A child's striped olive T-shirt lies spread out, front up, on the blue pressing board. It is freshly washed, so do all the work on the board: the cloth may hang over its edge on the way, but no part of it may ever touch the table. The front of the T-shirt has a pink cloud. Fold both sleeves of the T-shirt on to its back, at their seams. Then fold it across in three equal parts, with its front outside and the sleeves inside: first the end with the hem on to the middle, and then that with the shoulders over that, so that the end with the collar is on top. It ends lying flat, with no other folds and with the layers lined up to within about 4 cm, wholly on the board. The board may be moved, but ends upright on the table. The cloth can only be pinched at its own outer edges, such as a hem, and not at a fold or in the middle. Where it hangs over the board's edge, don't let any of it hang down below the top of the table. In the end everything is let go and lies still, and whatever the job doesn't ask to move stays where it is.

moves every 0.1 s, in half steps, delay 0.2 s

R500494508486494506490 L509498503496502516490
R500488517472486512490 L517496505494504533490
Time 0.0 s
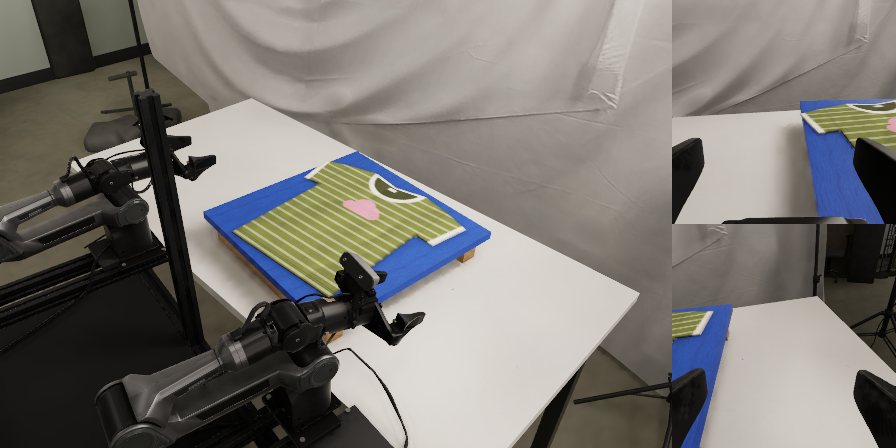C536 R530671429581523553552509415100 L426660545575511566566503425100

R502480527461480515485 L527494509493508543485
R505474532458476515490 L531490510494510547490
R511476535457474514485 L537492513493512548485
R515480539457472514489 L540494516494514550489
R521482545457470514484 L546496519496516548484
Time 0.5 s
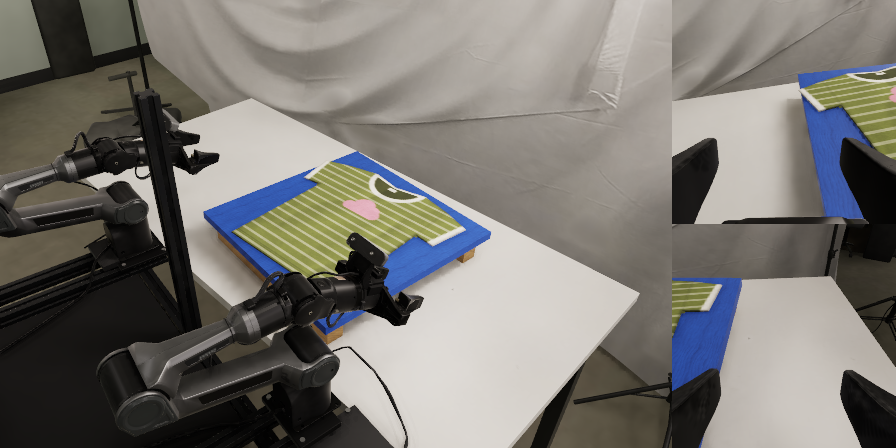C536 R531668434571544555562499421076 L431660547571534561560515422076

R524482547456468511489 L550496520494518547489
R528482557459466511484 L557496521493518545485
R531482566462464511489 L563496524493518543489
R537484571465464508485 L567498528493518540485
R539486575466464507490 L572500529495520540489
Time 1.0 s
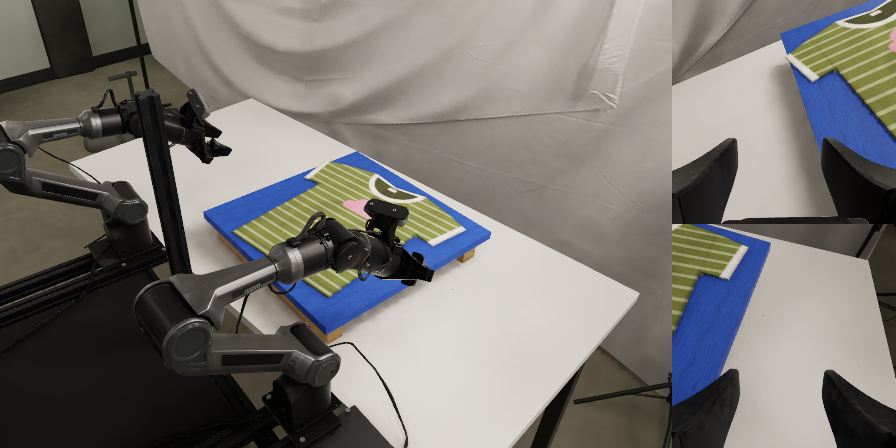C536 R536664443554566552578485439051 L442659551562559552543529415050

R540490577469466506486 L573500528498522537486
R539492578472466506490 L574502526497522533491
R539496578475466504492 L573504528497520530492
R537500577476468502500 L573508528498520528500
R536502578480468501500 L574506523499520524500
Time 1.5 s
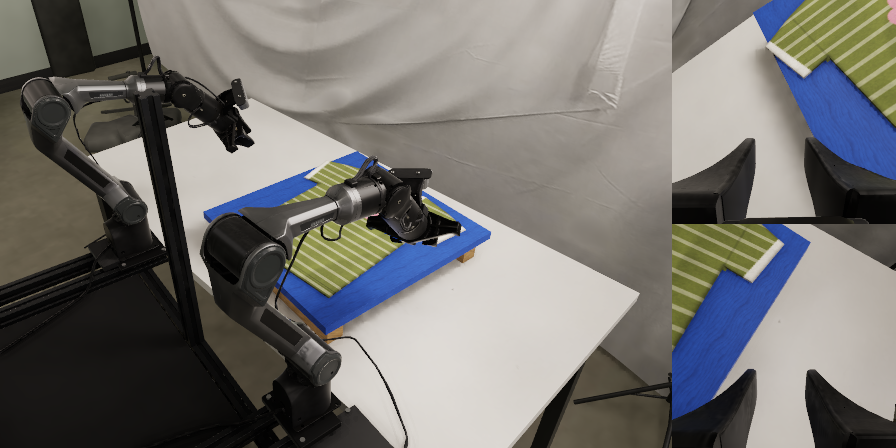C536 R545662459538579548591479463031 L457661558550576542522536409030

R536504581483470500500 L576508522498520523500
R535508580483470500500 L576510522499520521500
R533508581486470500500 L576512522501520520500
R530512581486470500500 L576514522500520517500
R529514583487472499500 L576516522500518517500
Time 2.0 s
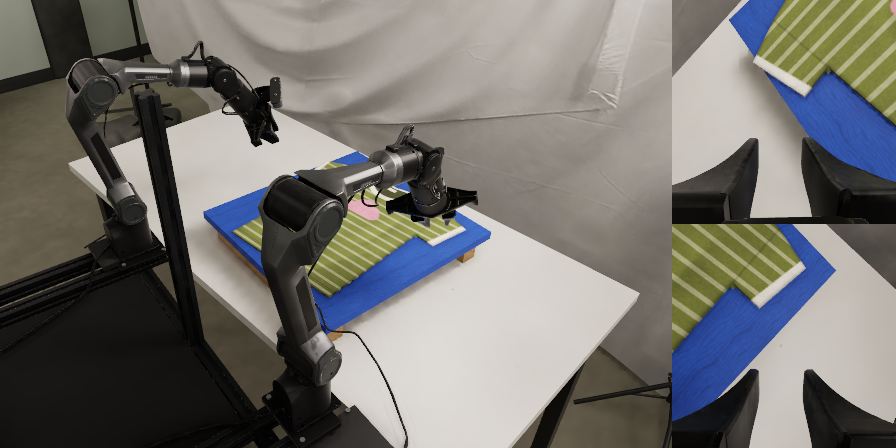C536 R553663475528585544596476485029 L472663564543583535504537407028

R526518583487472499500 L574518521499518516500
R525520581489472497500 L574520518499518516500
R523522583490472496500 L573522516500520514500
R522524581490472496500 L574524515500520514500
R519528582491472497500 L574526512500520511500
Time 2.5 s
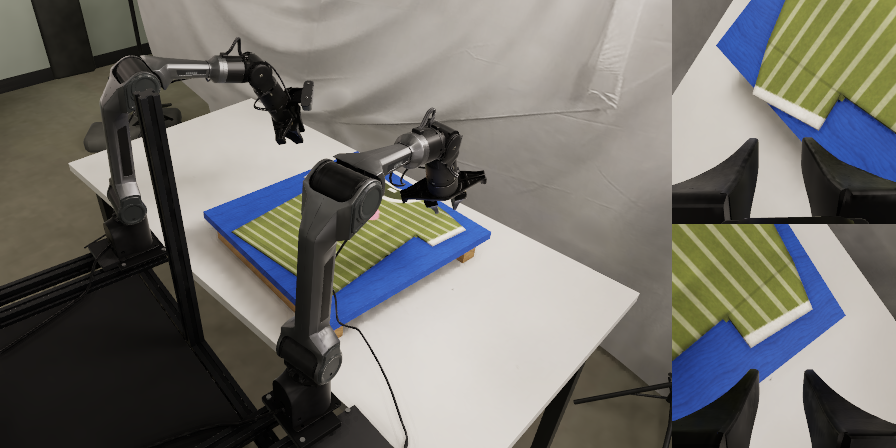C536 R560667492521588542597475505029 L487667570538587531489538408028

R518532580491472497500 L574528509500520511500
R513534579493470496500 L572532508500520511500
R509536580493470496500 L571534507500520511500
R505540579494470494500 L568538504500520511500
R504544578494472494500 L567540502500520508500
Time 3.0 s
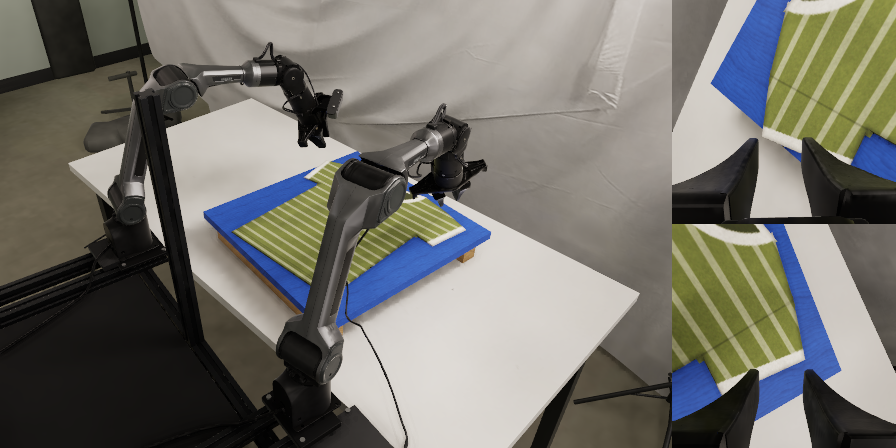C536 R565674508515590541593473525029 L502674575534590528473538411028

R499530551496480496500 L544528497499514507500
R497528544497482497500 L540528496500512506500
R497526541497482497500 L539526493500512506500
R497528544497482497500 L539526493499512504500
R494522533496486499500 L527520492499510504500
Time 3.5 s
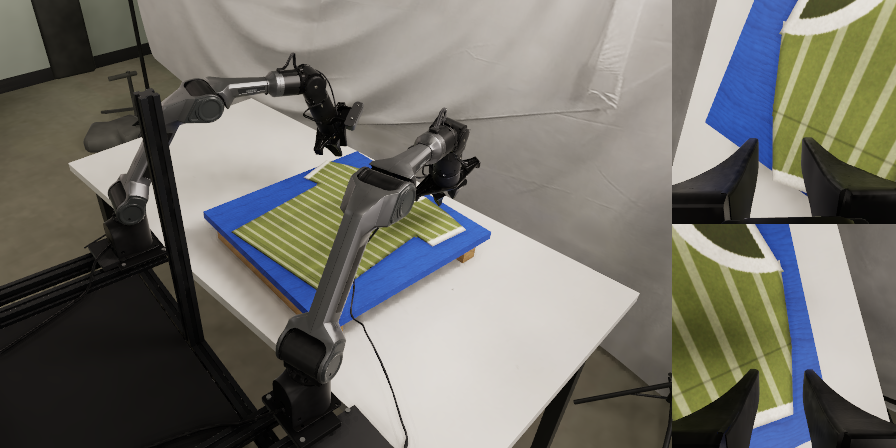C536 R566681520512591540588471539029 L512681576532591526462537415028

R492520526497488500500 L521518492499508504500
R492516523499488499500 L520514491499508501500
R494514521499488499500 L520514491499508501500
R493514519499490499500 L518514490499506501500
R492512517499492499500 L518512487499506501500
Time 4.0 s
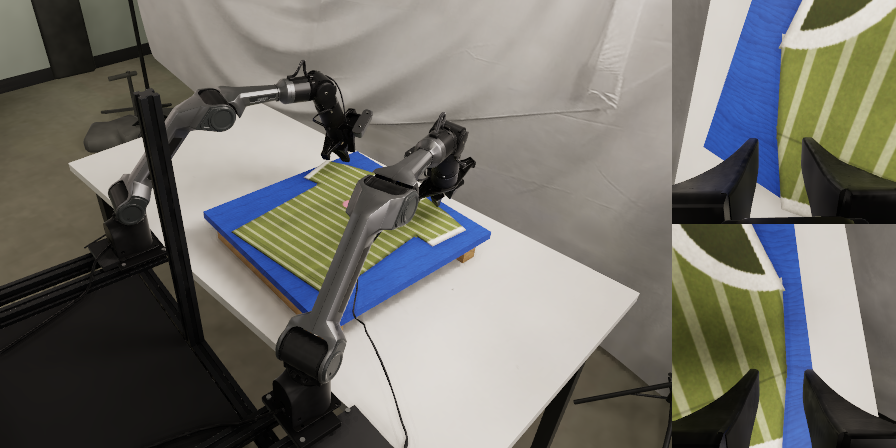C536 R566686525510591540584471546029 L516685577532592524457537418028

R492512517499492499500 L517510488499506501500
R493512516499492499500 L517510488499506501500
R495510514499492499500 L515510490499506501500
R495506509499494499500 L511508488
R494502506 L508504488
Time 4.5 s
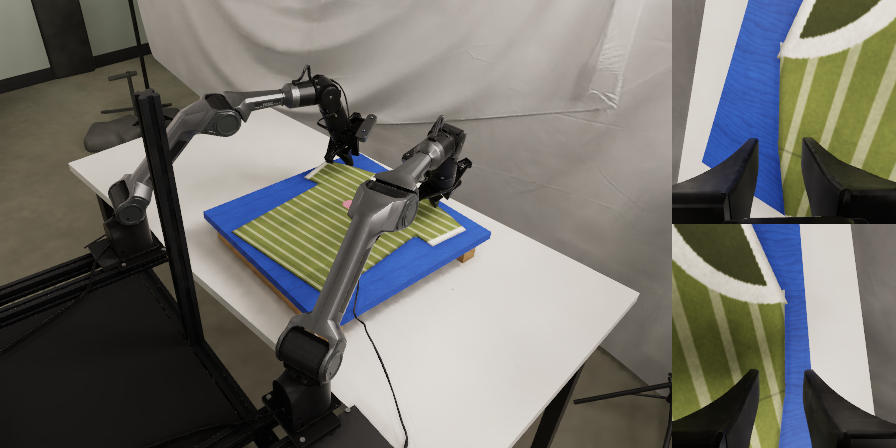C536 R566689528509591539582471549029 L518688577531592524454537419028

R494500503 L505500489
R496500502 L505498489
R496500502 L505498489
R496500502 L505498489
L504500490
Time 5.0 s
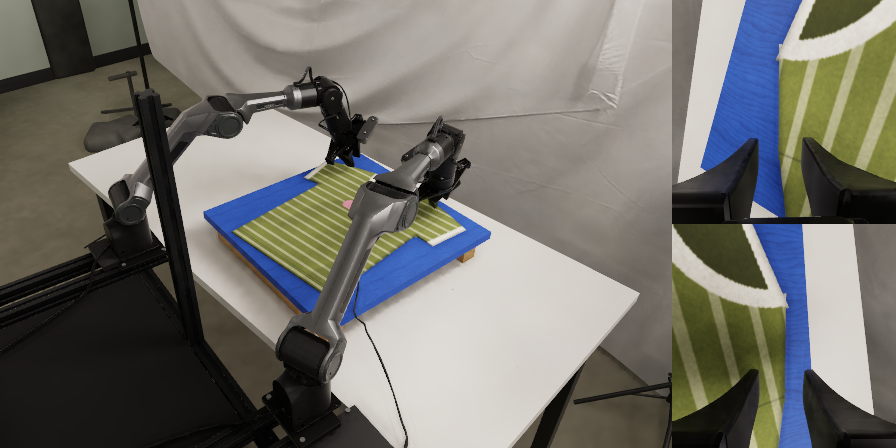C536 R565689529509592539581470550029 L519688577531592524453537420028

L503500491
L501502496
hold
hold
hold
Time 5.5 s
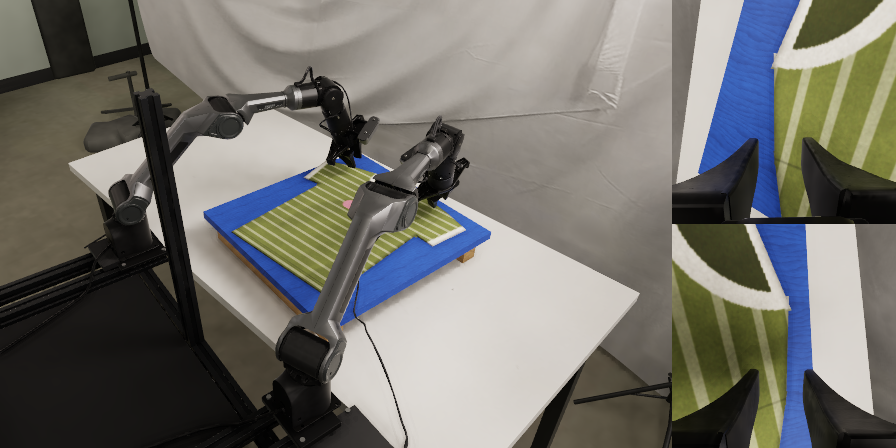C536 R565689529509592539581470551029 L519688575531592523452536420028

R506504503 L506502503
R510506504 L510504504503498500500
R511506505501500499500 L514504505
R511506503 L513504504
R513506504 L511504505504498498500
R513506507503500497500 L510506507506498500500
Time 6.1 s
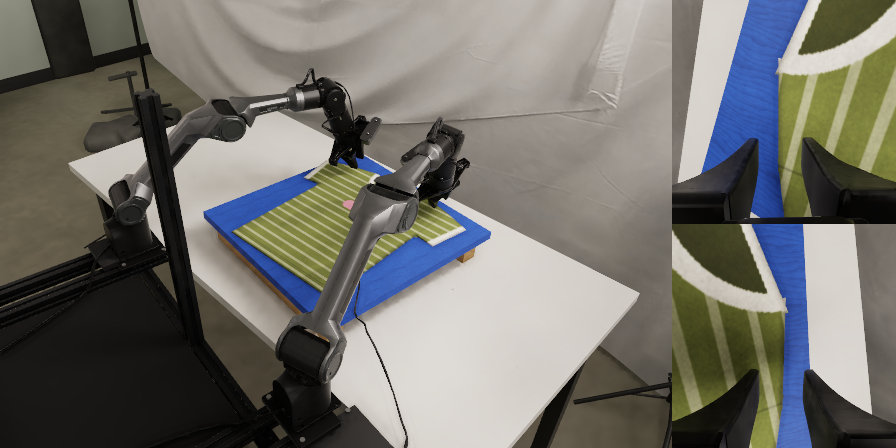C536 R566690530509592539580470552029 L521689576532592523453536420028

R513508507 L512504508507496498500
R511510505 L512508511507496498500
R512512508 L509510511506496497500
R510510504 L509506511
R509510503 L507508513
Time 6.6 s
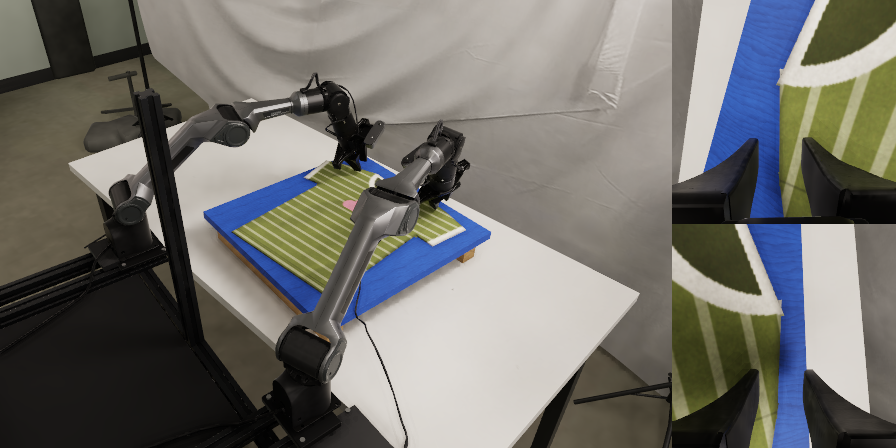C536 R567692532509591540580469552029 L523691575532592524453537420028

R509510505 L506512511
R509508505 L506510511
R509510505 L507510513
R509514505 L507512513
R509514505 L505512513
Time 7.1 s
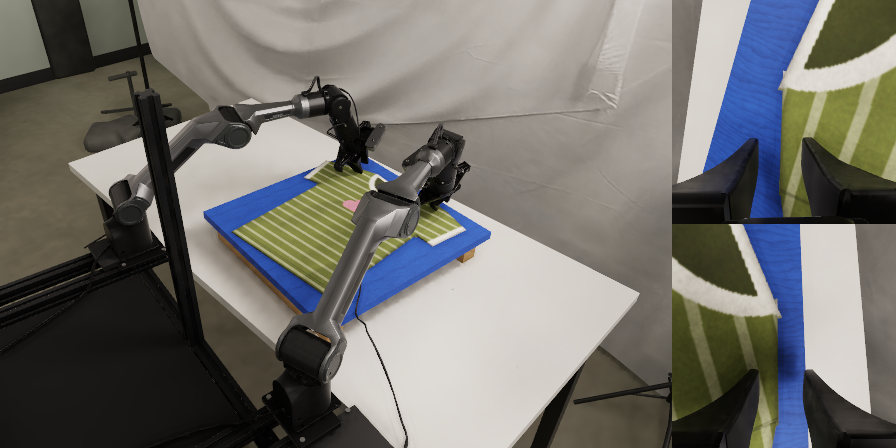C536 R567694533509591540580469552029 L524693576533591525454538420028

R506518506 L505518513
R504524504 L507522515
R500500500500500500500 L500500500500500500500
R500500500 L500500500
hold
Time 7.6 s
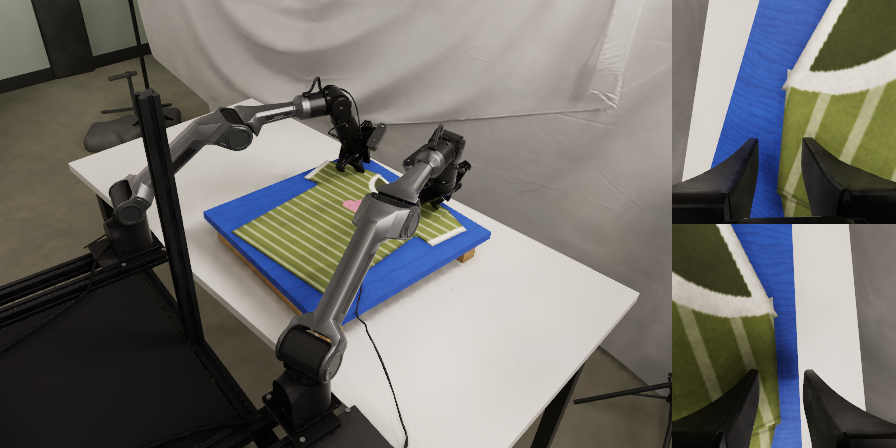C536 R568694534510590542579467552029 L526693577534591525454539420028

R501504499 L499504501
R504508498500502500486 L500508503500500500487
R506510500500502500486 L499510504500500500487
R506514500500500500478 L500512506500500500478
R507512501500500500484 L502512507501500499484
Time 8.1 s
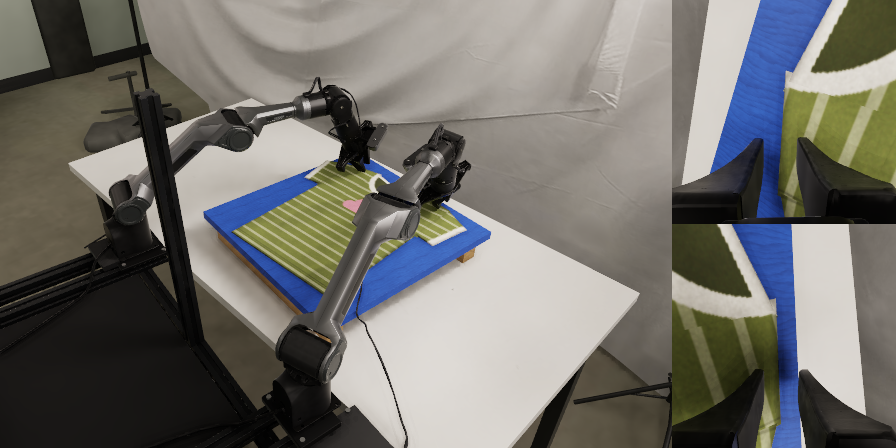C536 R568694534510591541579468552016 L525693576533591525454539420016

R506510503500500500489 L502510507501500499489
R504508501500502500489 L502508507501498499489
R501510499499502501489 L500508506500498500489
R501510499 L500510506
R501510499 L500508506
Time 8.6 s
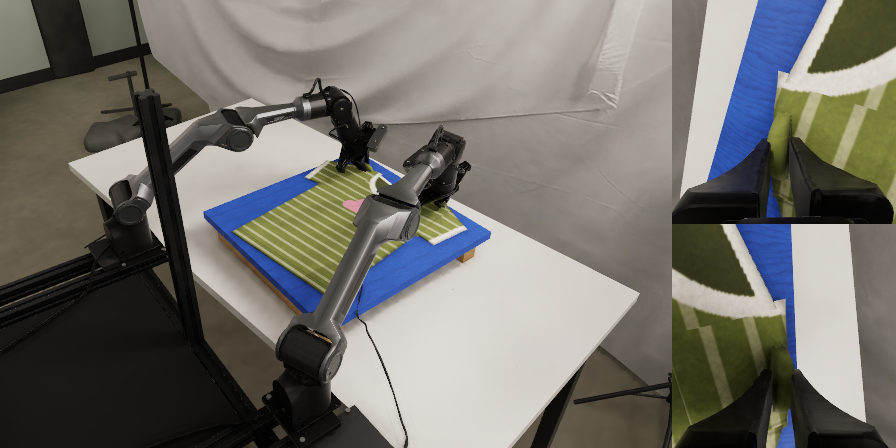C536 R568695534510590542579467552012 L526694577534591525453539421012

R501508499 L499508504
R501508499 L499508504
R500508500 L499508504
R499506499 L497508503
R499506499 L496508502
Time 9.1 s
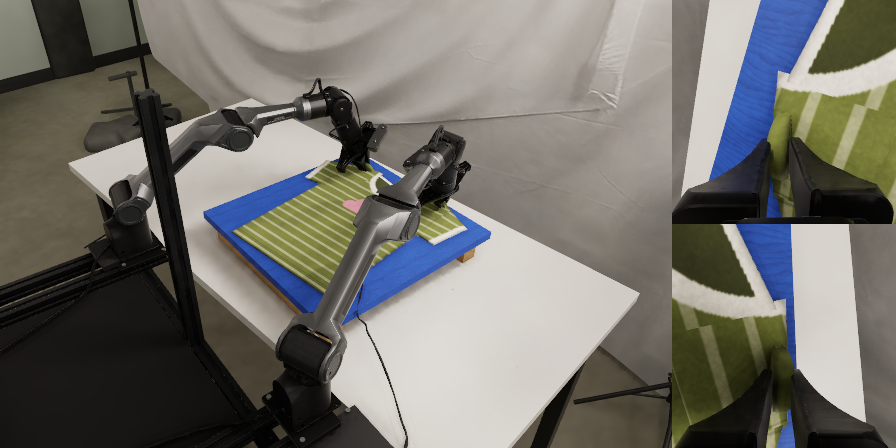C536 R568695534510590542579467552012 L526694577535590525454540421011

R500506497 L494506500
R501506499 L494506500
R501506499 L496506499
R499504499 L496506499
R499504499 L496506499
R499504499 L496506499
R500504500 L497504500
R488470486511498503490 L484462485501508487490
R484462479514498502490 L484462485501508487490
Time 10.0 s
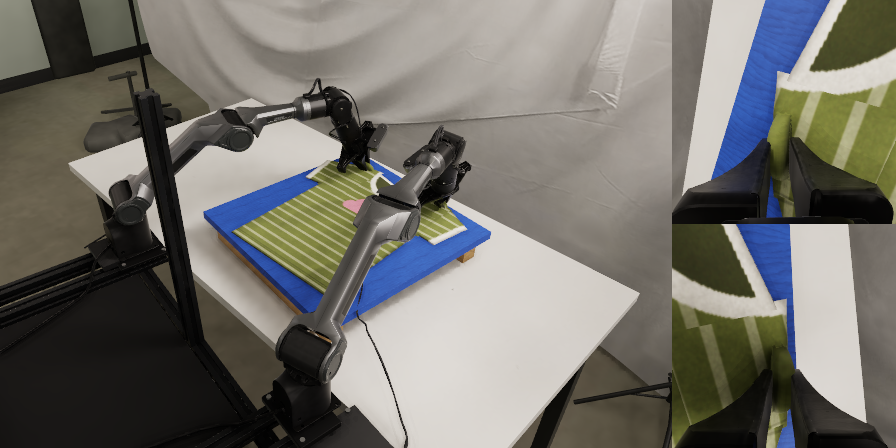C536 R568695534510590542579467552012 L526694577535590526454540421011

R472420465528498502490 L477424475502514474490
R478380465537496493490 L488380478507516463490
R488342469545494485490 L497342480514520453490
R501362487538494483490 L511358491517516459490
R507358493536498474490 L516350498526512458490
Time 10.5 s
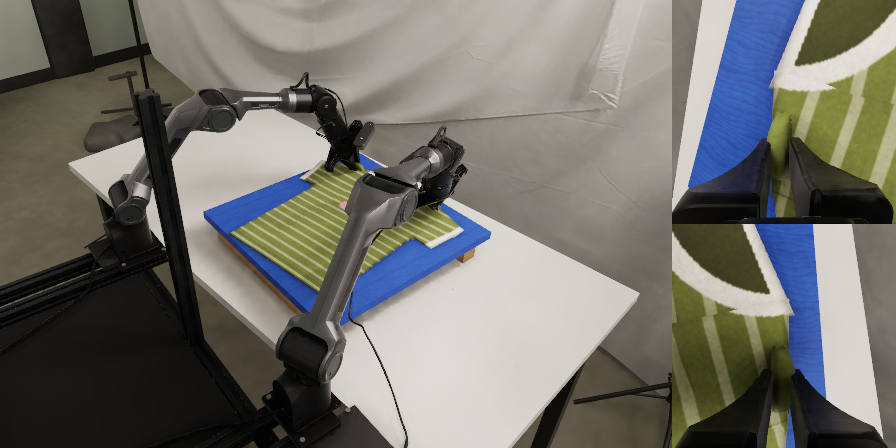C536 R563686527507585552580464548012 L519686573544587522453543423011

R508354488536502468490 L516344498531508458490
R512338487539504462490 L518328501537508455490
R510366495532502469490 L518356501530506462490
R511362497532504467490 L520352502533506462490
R514354497533506465490 L523344505536506462490
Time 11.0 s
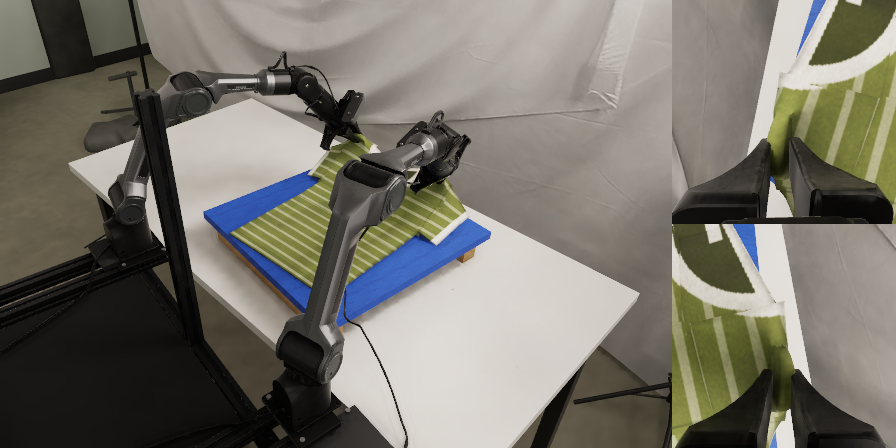C536 R564664525521571568572442539012 L521665573563572531461563433011

R520332497537508458490 L529322508541506456490
R516362498529506467490 L523348505532504464490
R518358501530506465490 L527338506533504460490
R523350502532508464490 L533326509536504457490
R517370502528506471490 L526350505530502462490
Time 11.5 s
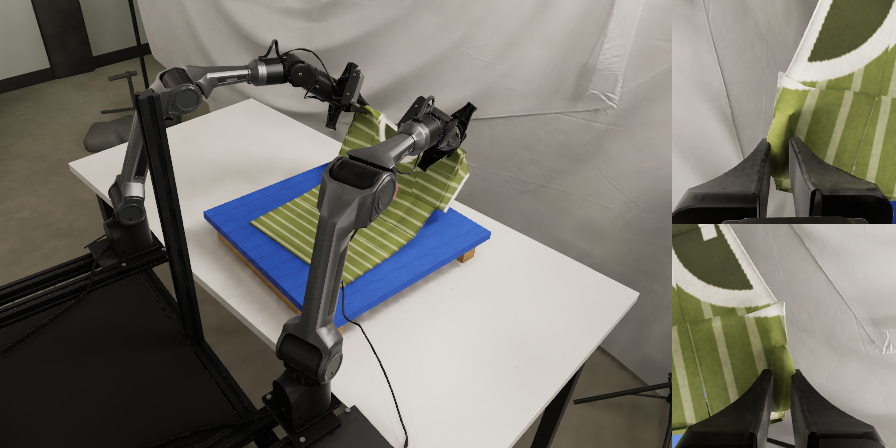C536 R568647525536555575560425526012 L525648575573555539471578445011

R520350502529506470490 L529342508531502461490
R523334502530506468490 L533338509533502460490
R530318506536508462490 L541320514537502452490
R521360504529506470490 L530356506529502461490
R524368504529508467490 L527356506529502461490
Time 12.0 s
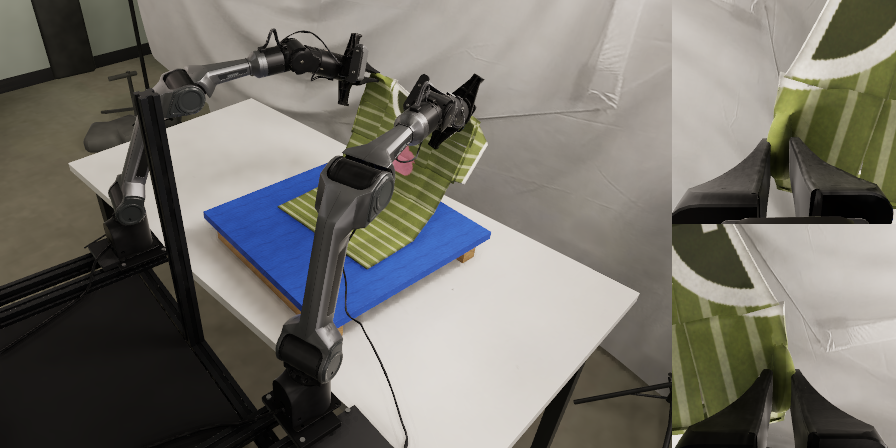C536 R574625528548536580546412512012 L532626580582531547488591461011

R527364512530508465490 L521350504533500460490
R532342519534508458490 L517330502537498455490
R529338519538506454490 L493328485536498454490
R525342518538506454490 L472334468534498455490
R499362501529500455490 L463350454529504464490
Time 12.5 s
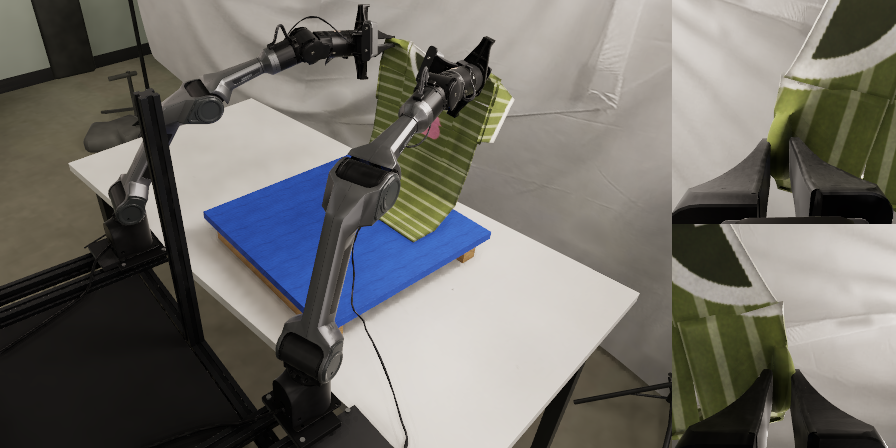C536 R582608532556515581529404498012 L538609584585509551505597475011

R476378485517494459490 L459356447526510472490
R463396478506490462490 L460368446523514478490
R460402476503486465490 L460378449523516478490
R468418481499486472490 L462386453521516481490
R481438482495488476490 L464396460518516484490
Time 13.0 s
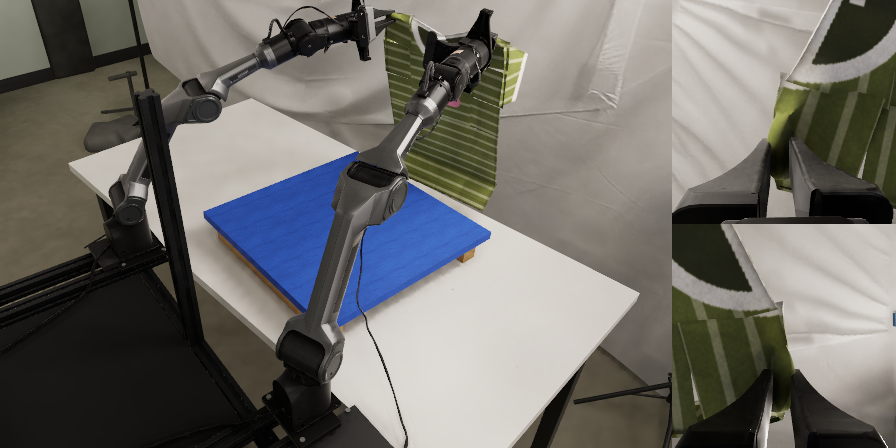C536 R582594537554496584506401491012 L537595579587493549515598488011

R488450483497492483490 L467408466514512485490
R494468486500496489490 L468418473512506484490
R497476489501498496490 L471426478509502481490
R497476489 L471428481509500481490
R498478487503500497490 L473428480511500480490
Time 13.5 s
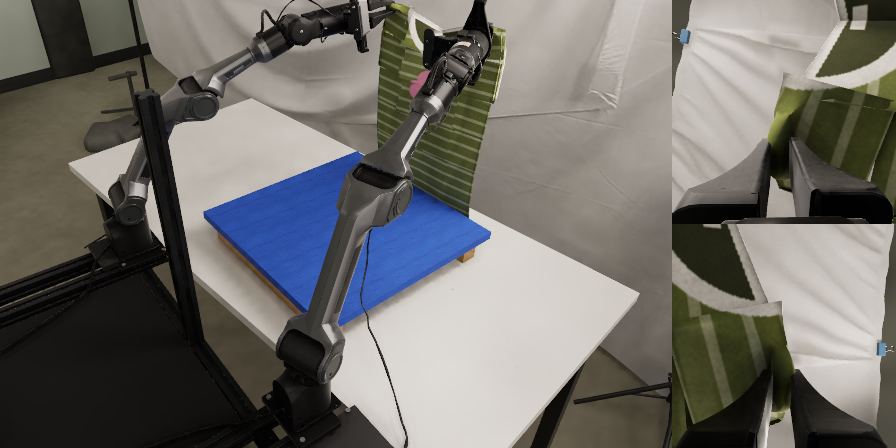C536 R580590538546495589497400496012 L536589576591489541515598491011

R500474486 L471428478511500480490
R498472484 L471426478511500480490
R498470484 L471426475509502481490
R497468483 L471424475509502481490
R497464483506500497490 L474436478507502484490
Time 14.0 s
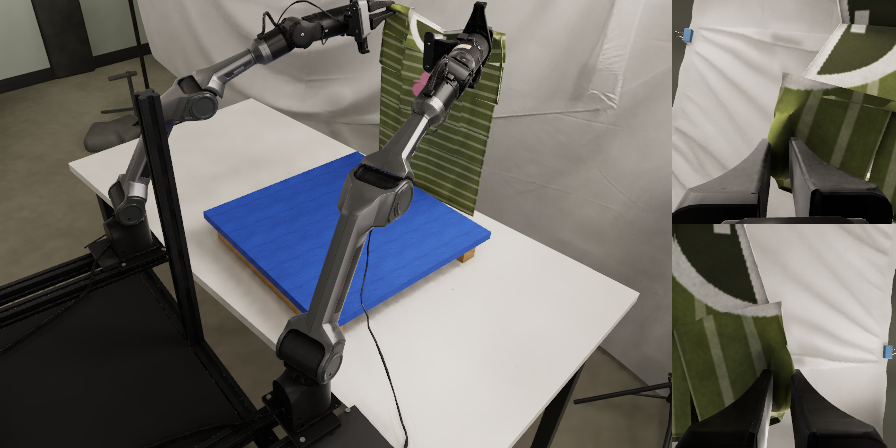C536 R580592538546497589498400498012 L536589576590486541518598493011

R497464483506502497490 L481454485505500489490
R497464480506502497490 L491478492503500494490
R497464483507502496490 L499494499
R495470485504500496490 L501502501
R495472487504500496490 L503504503
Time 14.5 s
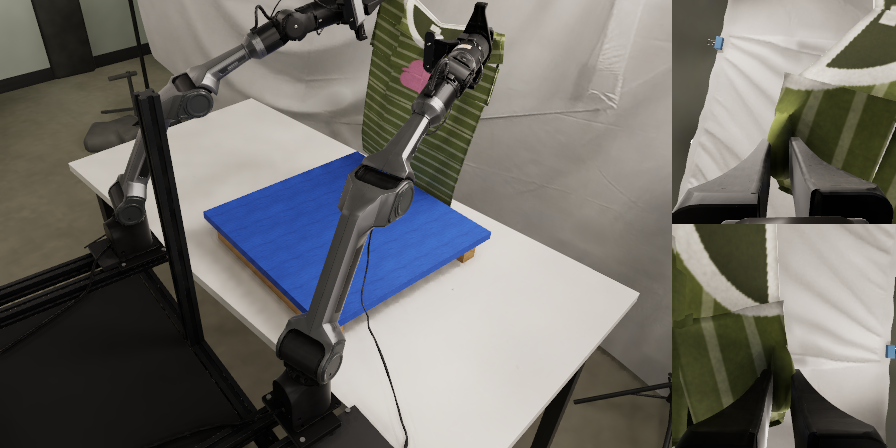C536 R581592538546498589499400498012 L532580573589478540525597496011

R494478492 L503506503
R494488494 L503508503
R497498500 L504510504
L503508503
R500506503 L503508503
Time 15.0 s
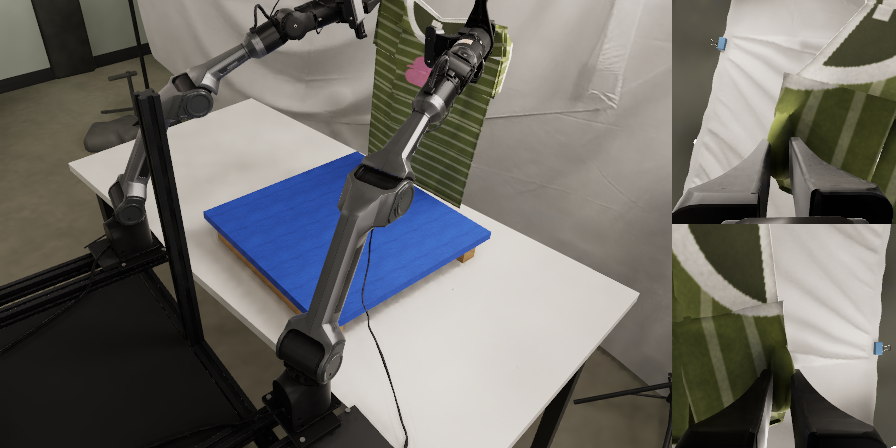C536 R580587536546494588496400495012 L532579573589478540526597497011

R500506503 L503508503
R500506503 L503508503
R500506503 L503506503
R500506503 L503506503
R500506503 L503506503
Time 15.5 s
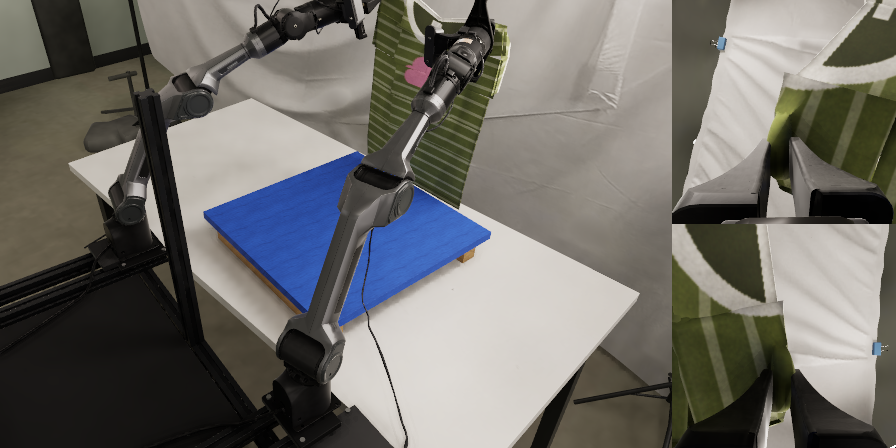C536 R580588536546494588496400496012 L532579573589478540526597496011

R500504503
R500504503
hold
hold
hold
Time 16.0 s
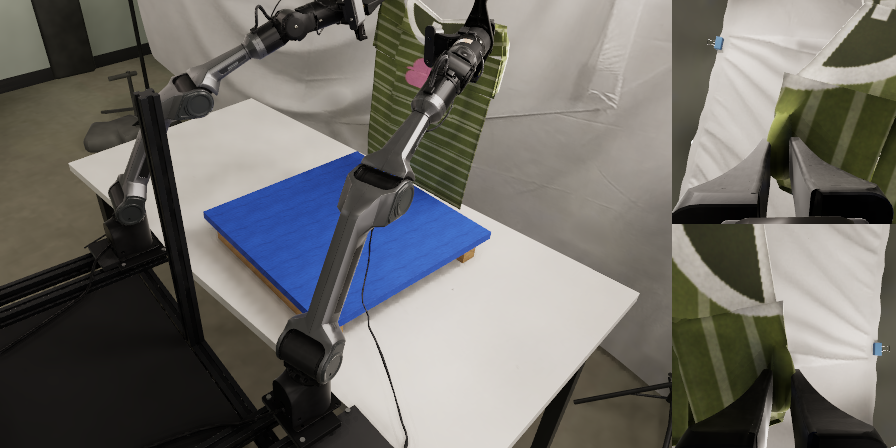C536 R580588536546494589496400496012 L533580573589479540525597496011

hold
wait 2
L500500500497500503490
R501502501 L500502500496502507490
R491502489497500503490 L500502503494502506490
R481504479494500506490 L499504507
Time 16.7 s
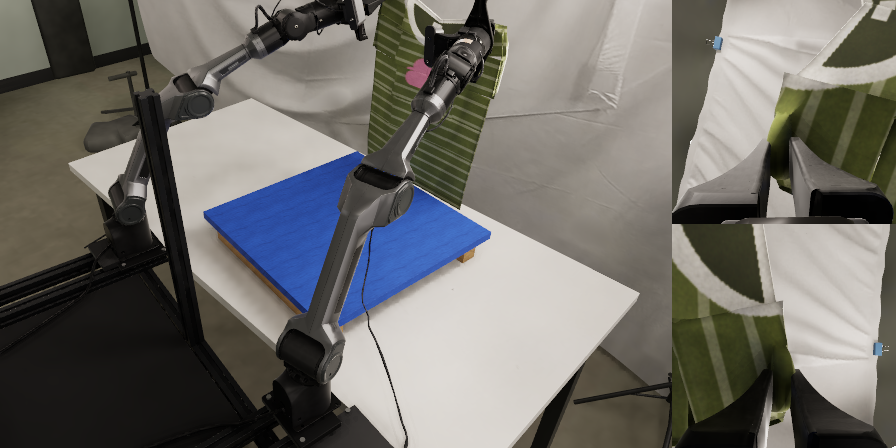C536 R580588536546495589496400496012 L533580573589480540524597495011

R472502471493500507490 L500508511
R465488464494500506490 L503514511
R465486464497500506490 L499520507497500503490
R465492467494500506490 L494528503496500504490
R468500473493500507490 L489526497493502510490
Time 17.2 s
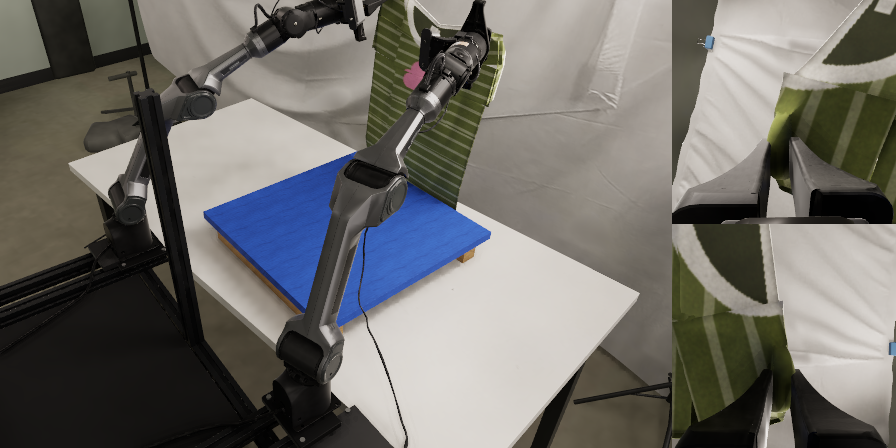C536 R576590531547502588502400502012 L534583574590484540520598494011

R472506477493500507490 L483518495492504512490
R478508479493500507490 L483514492492504512490
R481510482493500507490 L484518493492502512490
R480508484492500509490 L487520493492502509490
R480506484492500509490 L487518493492502509490
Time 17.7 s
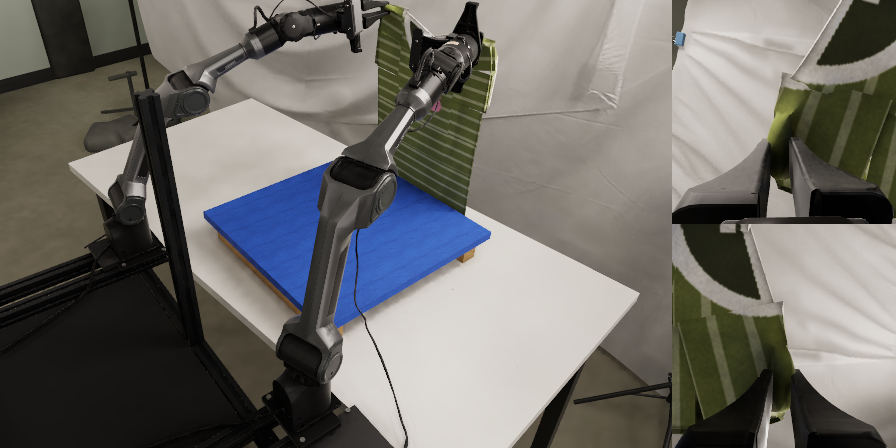C536 R572592528546509588507400506012 L533590574592493539512599489011

R477502481493500507490 L480512489493502507490
R475500479493500507490 L474504484495502509490
R457508467493500507490 L455506469493502510490
R441514455494500506490 L439510456492502512490
R435516449494500503490 L434512451490502510490
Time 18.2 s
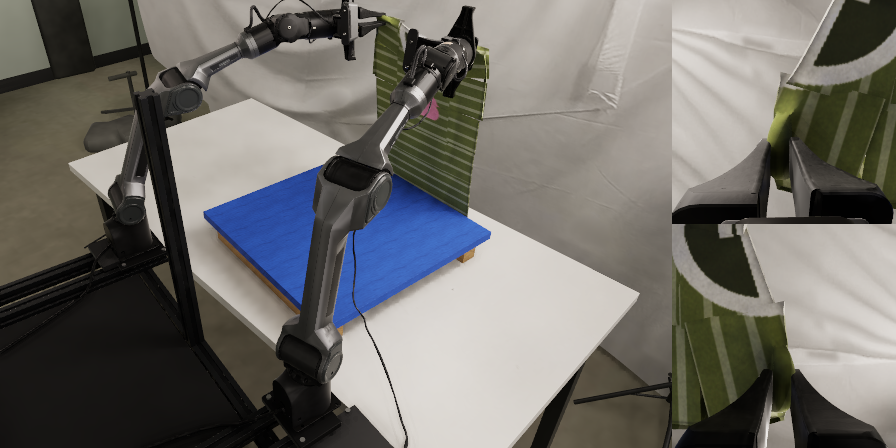C536 R568596524546518587515402513012 L529596572593503538503599484011

R436516448497498503490 L435518447490504510490
R436518448499498501490 L436526442492506512490
R441520452499498501490 L440528444492506512490
R441524452499498504490 L440534444492506512490
R441528452497498509490 L440536444489506512490
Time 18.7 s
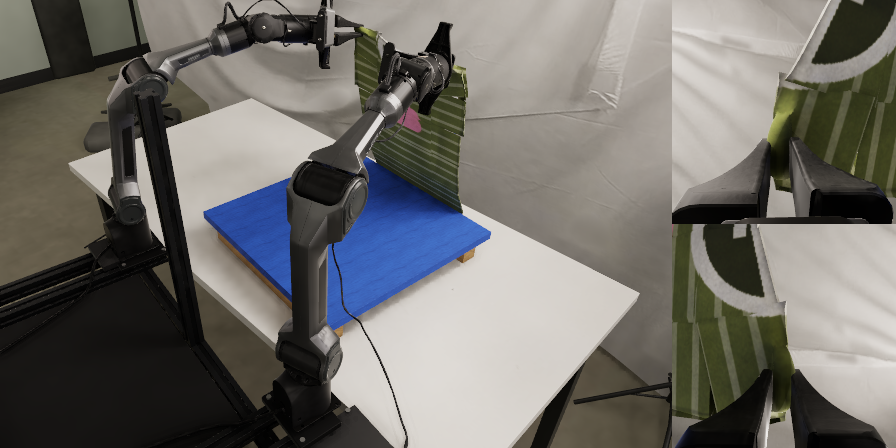C536 R554602514543526586519404519012 L516601564592514536494597478011

R444528455497500511490 L445536448490506510490
R441528452499498513490 L442536445489506512490
R439532451499498516490 L439536445489506512490
R441532452498498514490 L441534446488506510490
R438532452498498517490 L439534445489506512490
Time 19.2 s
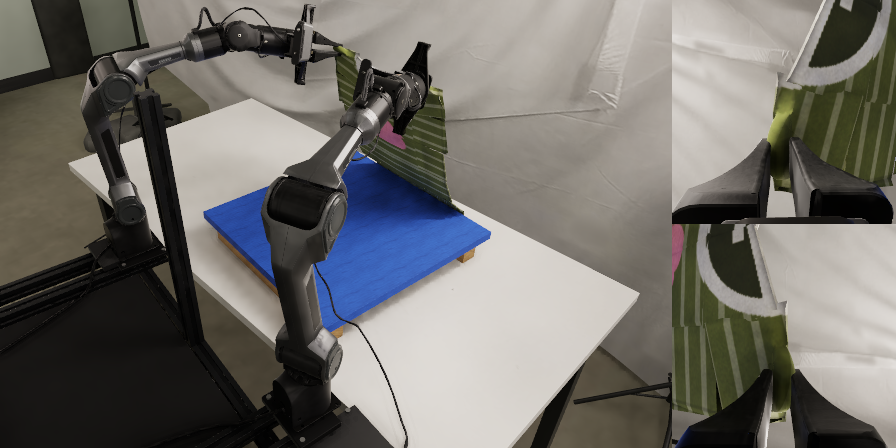C536 R543609505540532586527406522012 L504608554591524532484595473011

R438534449496498516490 L438536444489506512490
R439532451496498516490 L439534445488506510490
R439534451496498516490 L439536448489504512490
R438536449496496516490 L438540447488504513490
R442536451496498516490 L441540449488504513490
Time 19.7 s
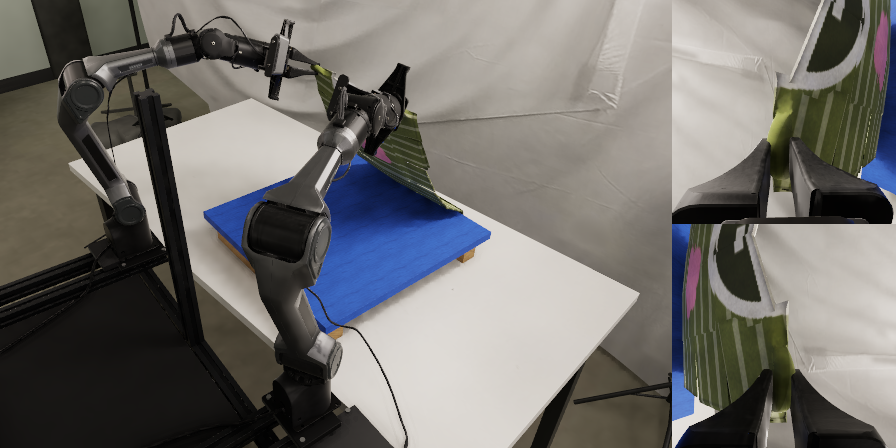C536 R530616495535538585537411525012 L492615544590533527477591466011

R444542452498498517490 L441546449488504513490
R444546452498498517490 L441552449488504513490
R448546456498496517490 L445550453489504512490
R457558464496496513490 L454562462490504513490
R462570470495498509490 L461572469492504514490
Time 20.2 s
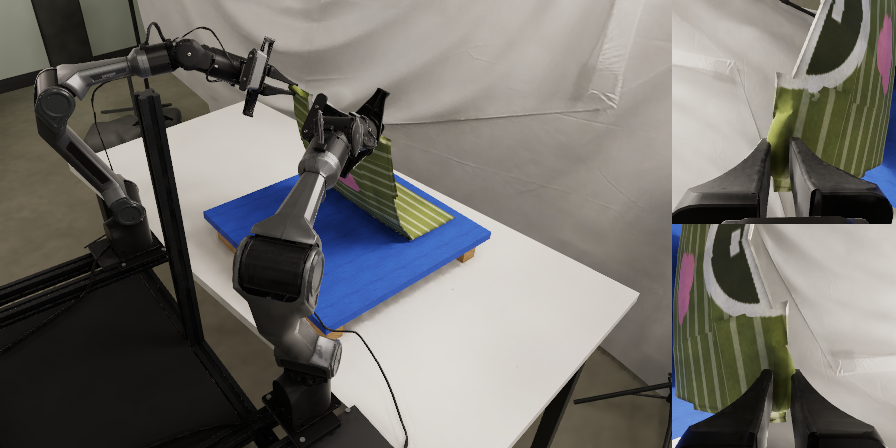C536 R518625486529544585547416528012 L480623534588543522468586460011

R468570475494498506490 L467574474493504516490
R472568477494498506490 L468578473493504516490
R471568478496498507490 L467578471492504514490
R471566478495498509490 L468574473492502514490
R467566477492498509490 L467572474492502514490
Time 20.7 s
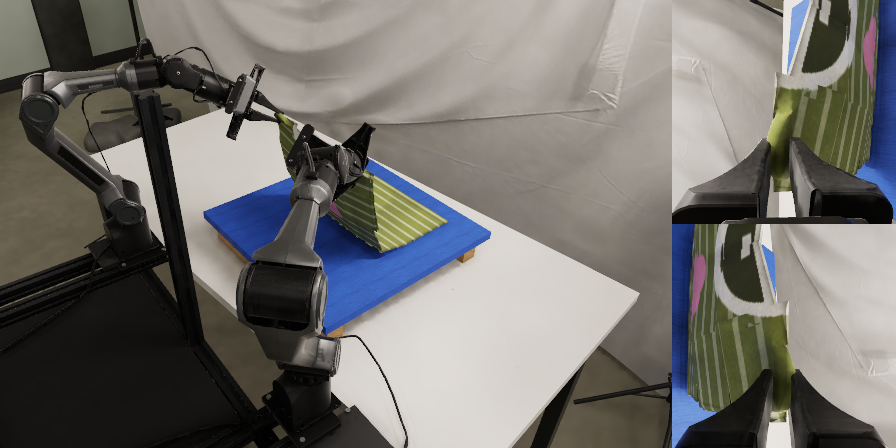C536 R511640480525551582552421533012 L473638529583553517458580457011

R465564475492498509490 L465568473492500512490
R467560474492498509490 L467564474493500510490
R478544479494500506490 L477544481496500507490
R483536481496500504490 L480534484497500506490
R484532482496500504490 L481530485496500504490
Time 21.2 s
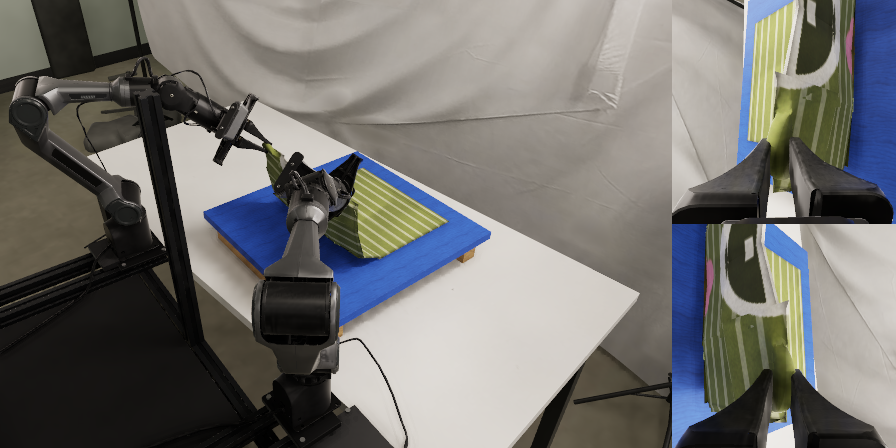C536 R505652476521558579557427538012 L466652524578561514450573453011

R484532482496500504490 L481530485
R485530483 L483528486497500503490
R488524486496500502490 L484522488497500503490
R493520487 L487518490
R494518489496500502490 L488518492499500504490
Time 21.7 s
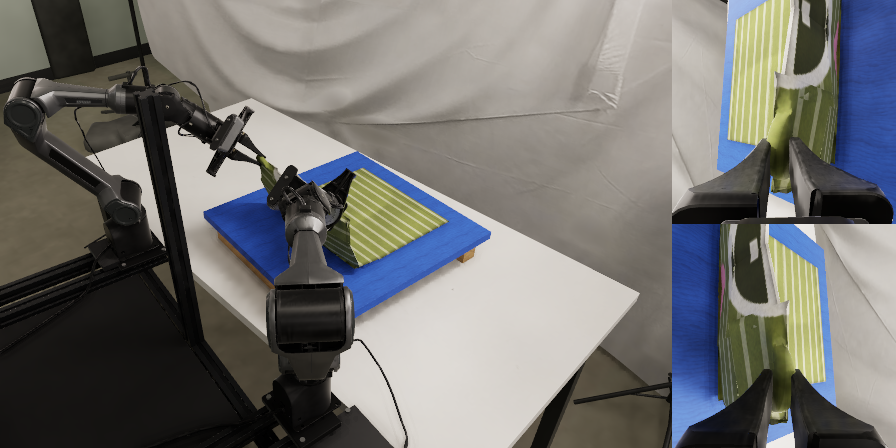C536 R501658473519560578559430540012 L463657521576564513448571451011

R493520487 L488518492
R493520487496500502490 L488518492
R494516489 L488516492499500501490
R497510492 L491510495
R500508494 L496504496
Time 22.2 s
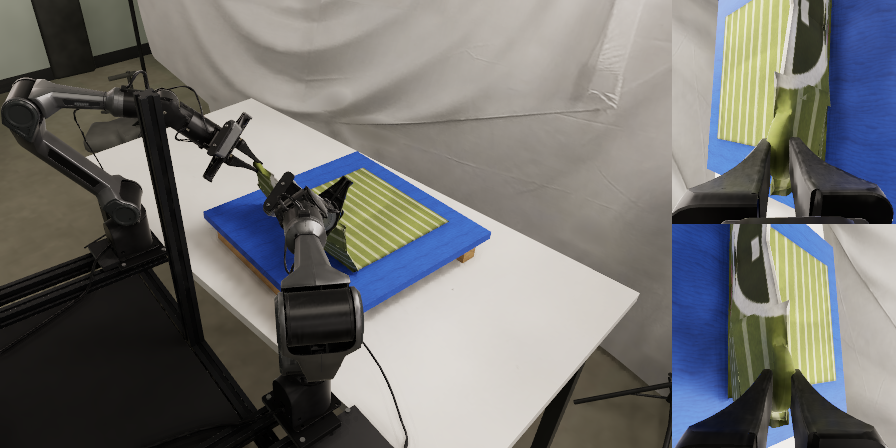C536 R500661472518562577560431541012 L461660520574566512447569451011

R501506496 L497504497
R501506496 L497502497
R501504496 L497502497
R501504496 L497502497
hold
